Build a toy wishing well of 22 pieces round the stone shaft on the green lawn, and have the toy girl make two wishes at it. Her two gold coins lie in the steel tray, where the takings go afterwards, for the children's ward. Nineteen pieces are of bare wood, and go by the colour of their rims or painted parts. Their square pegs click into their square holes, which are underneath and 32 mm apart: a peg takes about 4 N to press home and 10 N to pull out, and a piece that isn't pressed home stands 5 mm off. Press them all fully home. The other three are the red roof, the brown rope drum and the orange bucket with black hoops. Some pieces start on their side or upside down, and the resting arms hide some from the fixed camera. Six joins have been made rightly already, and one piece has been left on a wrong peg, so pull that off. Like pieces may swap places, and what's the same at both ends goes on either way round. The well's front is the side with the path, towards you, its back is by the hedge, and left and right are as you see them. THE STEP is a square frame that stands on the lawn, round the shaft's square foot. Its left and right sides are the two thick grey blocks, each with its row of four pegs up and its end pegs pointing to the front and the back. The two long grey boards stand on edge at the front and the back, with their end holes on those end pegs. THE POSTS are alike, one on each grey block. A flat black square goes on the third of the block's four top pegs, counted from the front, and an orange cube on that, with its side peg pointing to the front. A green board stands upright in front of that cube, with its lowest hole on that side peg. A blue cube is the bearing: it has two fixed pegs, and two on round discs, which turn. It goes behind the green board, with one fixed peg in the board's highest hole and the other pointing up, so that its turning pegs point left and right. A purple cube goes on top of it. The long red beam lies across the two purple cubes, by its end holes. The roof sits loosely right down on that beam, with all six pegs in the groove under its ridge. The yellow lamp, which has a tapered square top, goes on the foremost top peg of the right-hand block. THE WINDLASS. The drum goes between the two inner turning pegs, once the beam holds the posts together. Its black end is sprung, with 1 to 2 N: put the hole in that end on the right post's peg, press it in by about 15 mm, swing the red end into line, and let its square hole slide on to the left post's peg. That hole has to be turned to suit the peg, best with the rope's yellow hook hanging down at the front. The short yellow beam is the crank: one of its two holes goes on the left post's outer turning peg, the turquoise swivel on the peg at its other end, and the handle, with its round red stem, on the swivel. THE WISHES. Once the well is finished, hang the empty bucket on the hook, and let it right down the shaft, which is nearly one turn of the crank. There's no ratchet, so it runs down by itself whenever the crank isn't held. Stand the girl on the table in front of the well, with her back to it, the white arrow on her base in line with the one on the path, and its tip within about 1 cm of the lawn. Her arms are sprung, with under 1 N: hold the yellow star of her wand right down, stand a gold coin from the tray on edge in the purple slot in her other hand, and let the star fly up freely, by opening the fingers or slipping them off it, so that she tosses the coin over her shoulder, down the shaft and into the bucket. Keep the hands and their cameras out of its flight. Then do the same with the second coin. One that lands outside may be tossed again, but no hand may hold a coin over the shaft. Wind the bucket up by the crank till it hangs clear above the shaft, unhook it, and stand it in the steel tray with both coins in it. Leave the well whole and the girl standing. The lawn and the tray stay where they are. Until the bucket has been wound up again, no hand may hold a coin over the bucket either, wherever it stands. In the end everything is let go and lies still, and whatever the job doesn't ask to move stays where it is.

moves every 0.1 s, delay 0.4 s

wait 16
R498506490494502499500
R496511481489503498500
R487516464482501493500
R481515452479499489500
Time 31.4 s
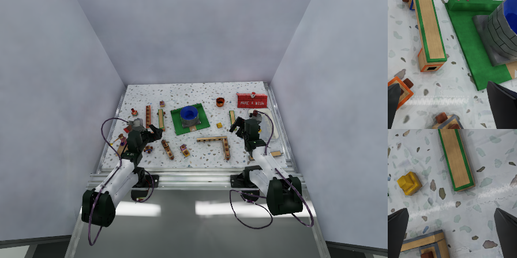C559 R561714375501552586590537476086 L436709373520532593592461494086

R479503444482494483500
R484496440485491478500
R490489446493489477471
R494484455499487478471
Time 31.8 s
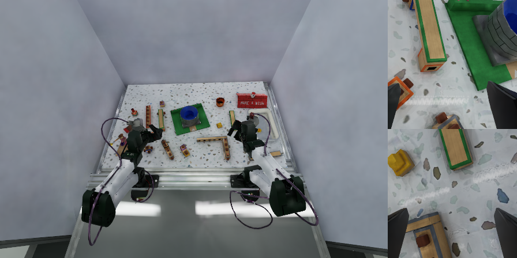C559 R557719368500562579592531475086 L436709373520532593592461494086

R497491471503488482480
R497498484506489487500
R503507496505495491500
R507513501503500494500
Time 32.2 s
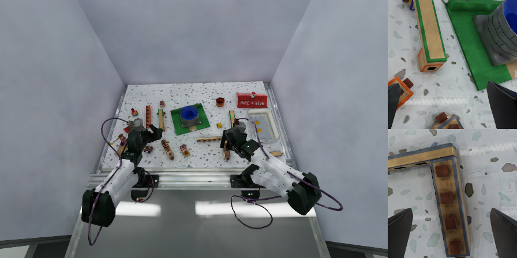C559 R544719351495572569599514493068 L436709373520532593592461494086

R509512504502502495500
R507505505503502496500
R504499506504502497500
R505499505503502497500
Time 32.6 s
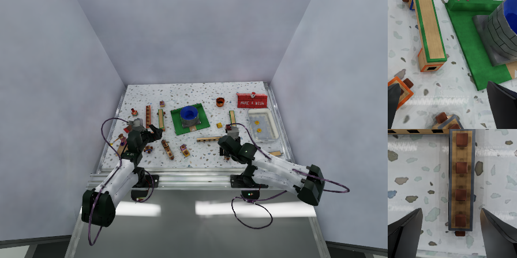C559 R541719344492572569600504507057 L436709373520532593592461494086

R506500505503502497500
R506499505503502497500
R506499505503502497500
R506500504503502496500
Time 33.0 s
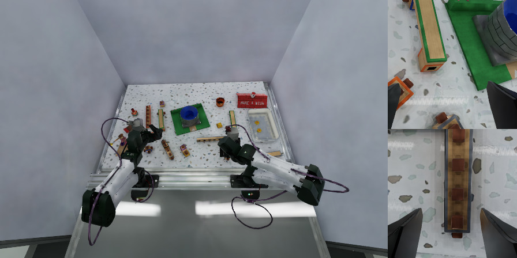C559 R541721344493572569600503507057 L436709373520532593592461494086

R506500504503502497500
R506500504503502497500
R507500505503502497500
R506500504503502496500
R506500504503502496500
R506500504503502496500
R506499504503502497500
R506499504503502497500
R506499504503502497500
R507500504503502497500
R507500504503502496500
R506500504503502496500
R506500504503502497500
R506500504503502497500
R506500504503502497500
R506500504503502497500
R506500504503502497500
R506500504503502497500
R506500504503502497500
R507500504503502496500
R506500504502502497500
R504499503502501497500
R503499502
R503499502
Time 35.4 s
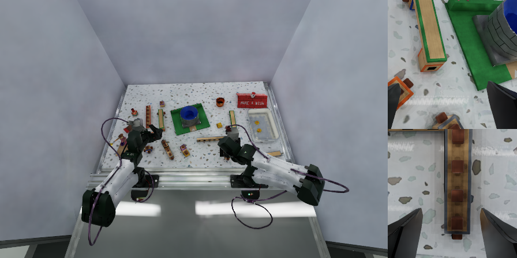C559 R542721344494572569600503507057 L436709373520532593592461494086

R503499502
R502499502
R499504507502500499500
R496508513504499499500
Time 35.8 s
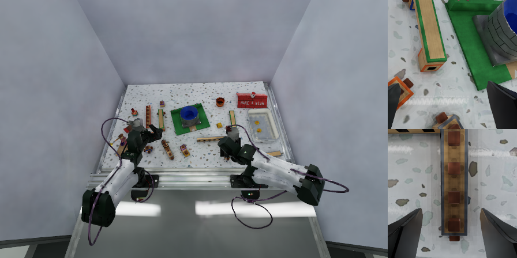C559 R542721345495571570600502506057 L436709373520532593592461494086

R496514515504499500500
R496517514503499500500
R497517512
R496516509502499501500
R496513507501499501500
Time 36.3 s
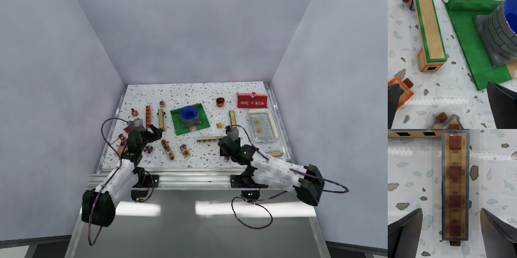C559 R542723346495570571600501506057 L436709373520532593592461494086

R496512505
R498510503499499500500
R500509501
R497504500
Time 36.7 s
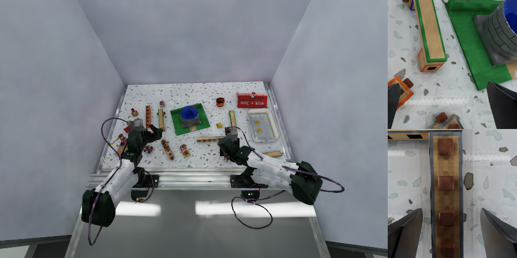C559 R544730349498570572600498505057 L436709373520532593592461494086

R496500500500498503500
R495499500500498503500
R495499500
R496500499
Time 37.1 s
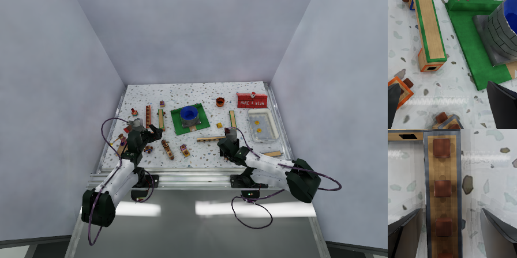C559 R544733350500570572600497504057 L436709373520532593592461494086

R496500499
R497500499
R497500499
R497500499
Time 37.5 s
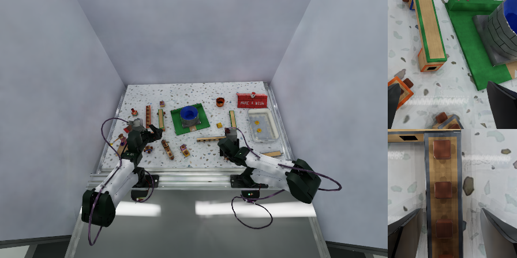C559 R544733350499569572600498504057 L436709373520532593592461494086

R497500499
R497500499
R497500499
R497500499
R498500499
R498500499
R498500499
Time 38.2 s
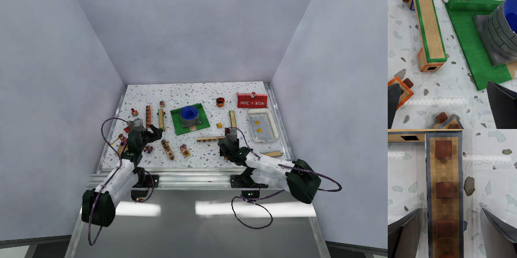C559 R544733350498569572600498504057 L436709373520532593592461494086

R498500499
R498500499
R498500499
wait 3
R497500499498499500500
R494500498497499501500
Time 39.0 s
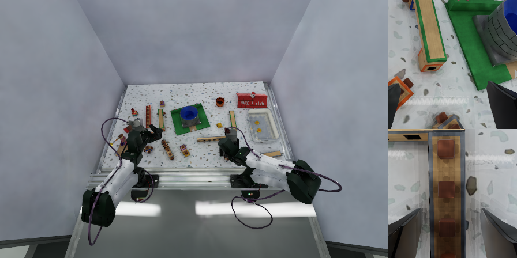C559 R543733350497569572600499505057 L436709373520532593592461494086

R495499499
R496498500
R498497501
R499498500500500500500
R499497501
R499497501
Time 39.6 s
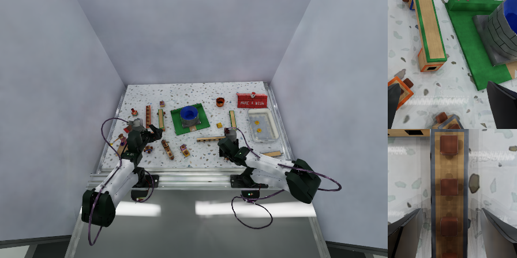C559 R543733349496571570600499506057 L436709373520532593592461494086

R500498501
R500497501
R500497501
R500497501
R500497501
R500497501
R500497501
R500497501
R500497501
R500497501
R500498501
R500497501
R499497501
R499497501
R499497501
R500497501
R500497502
R500497502
R499497502
R499497501
R499497501
R499497502
R499497502
R499497502
R499497502
R499497502
R499497502
R499497501
R499497502
R499497502
R500497502
R499497501
R499497501
R497492504502501502500
R496488507504502503500
R496488507504502503500
R496489506503502502500
R499494504502502501500
R501498502501501500500
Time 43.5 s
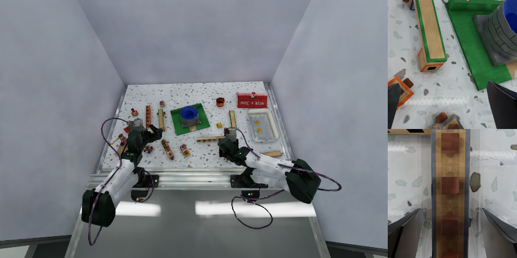C559 R543734349496571570600500507057 L436709373520532593592461494086

R502499502
R501499502
hold
hold
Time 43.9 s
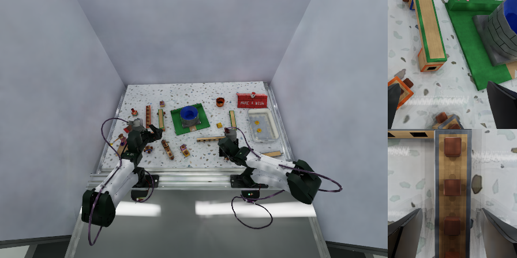C559 R542733349495570571600501507057 L436709373520532593592461494086

hold
R501499501501501499460
R501499501501501499460
R501499501500501499460
R501499502500501500469
R501499502500501499469
R500499501501501500469
hold
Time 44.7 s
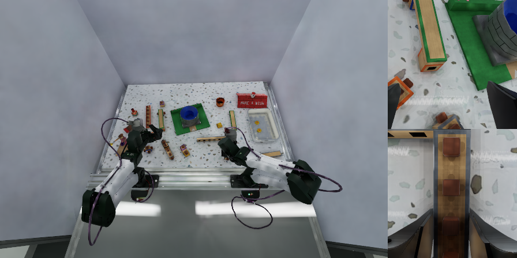C559 R542733349495570571600501507031 L436709373520532593592461494086

hold
R501499502
R501499502
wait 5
R502489500499500498490
R504479498497500496490
R500459500496499495490
R496442503496497495490
R482425515498494498490
R472420524498492500490
